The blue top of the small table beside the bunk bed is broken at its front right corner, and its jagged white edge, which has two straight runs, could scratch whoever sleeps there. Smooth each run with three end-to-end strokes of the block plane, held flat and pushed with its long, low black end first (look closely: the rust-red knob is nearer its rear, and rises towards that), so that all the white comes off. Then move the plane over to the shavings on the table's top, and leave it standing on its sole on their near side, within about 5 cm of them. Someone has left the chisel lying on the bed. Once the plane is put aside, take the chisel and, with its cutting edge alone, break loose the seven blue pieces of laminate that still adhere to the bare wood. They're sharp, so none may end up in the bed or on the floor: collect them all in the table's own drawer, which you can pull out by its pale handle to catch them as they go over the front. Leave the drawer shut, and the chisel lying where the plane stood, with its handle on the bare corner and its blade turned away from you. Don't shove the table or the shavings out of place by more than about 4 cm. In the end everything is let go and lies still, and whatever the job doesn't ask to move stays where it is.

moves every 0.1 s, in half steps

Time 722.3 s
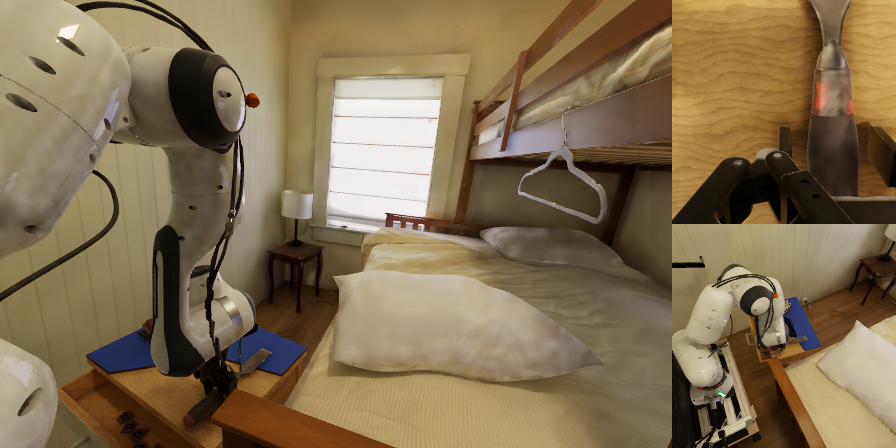C514 R437650386505599509589500455054e445486337

R499414498
R502382493
R473372474498506499500
R444376452494510500500
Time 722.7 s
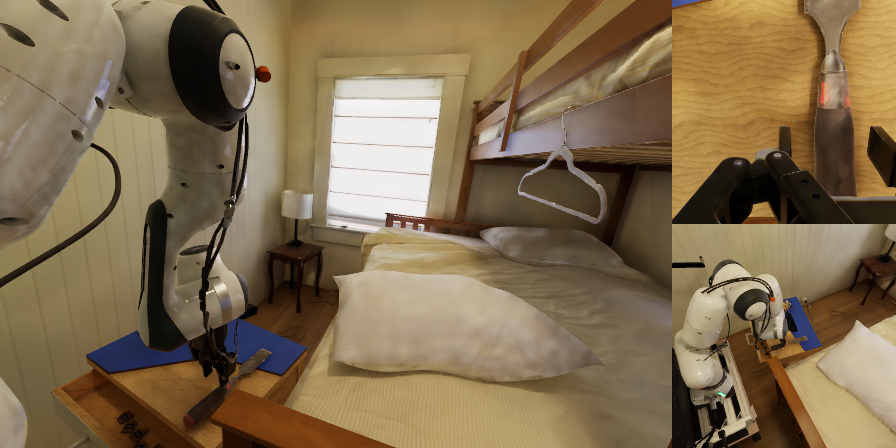C514 R435637387504600509588501453054e449478329

R399416427490516503500
R367456410486520504500
R351488404483524505500
R345504406483530505500
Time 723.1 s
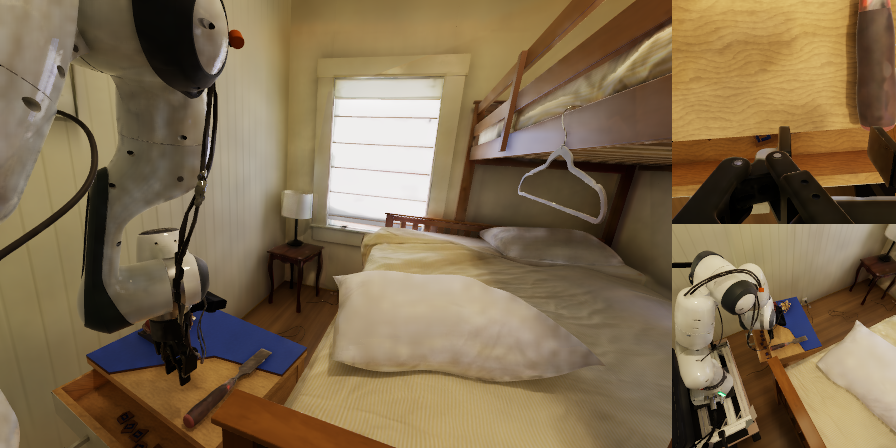C514 R415630376501600501585500447054e444470322

R341510413483532506500
R343512419485532506500
R344516423485532506500
R344522425483532506500
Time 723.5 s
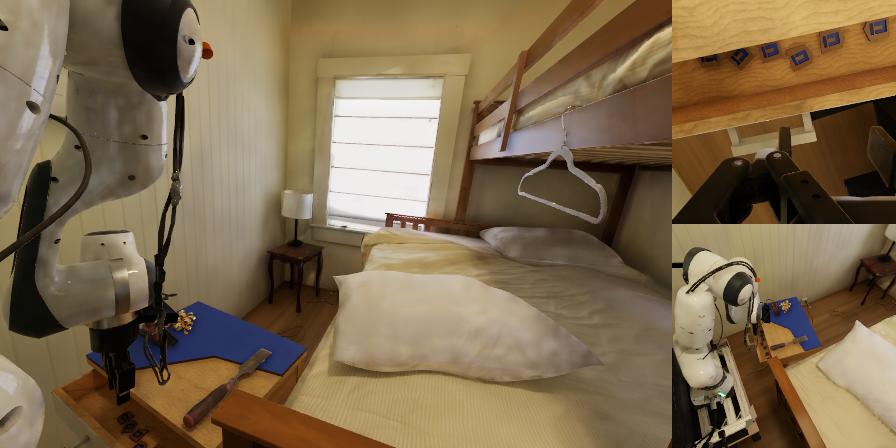C514 R392630363497600493577498436054e436471323

R365542432485530506500
R382562442486526504500
R418584461492520502500
R442600476495516503500
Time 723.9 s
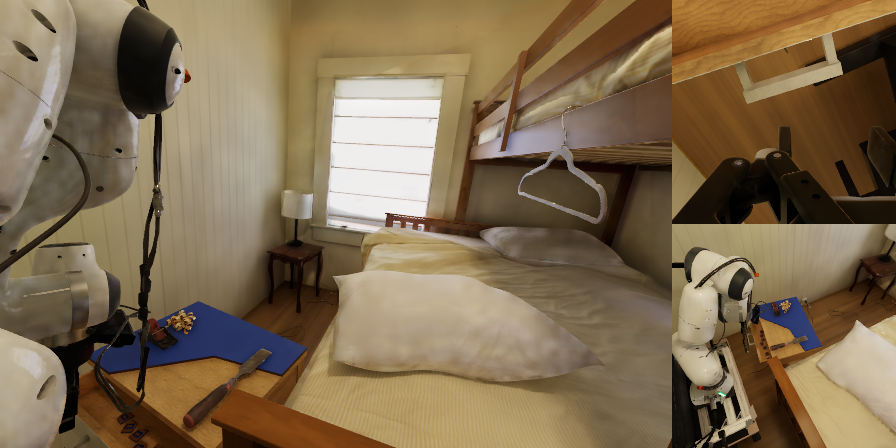C514 R377635353496599487572494430054e429474327

R464604489499512502500
R476602494501508502500
R482574503502506501500
R484548508
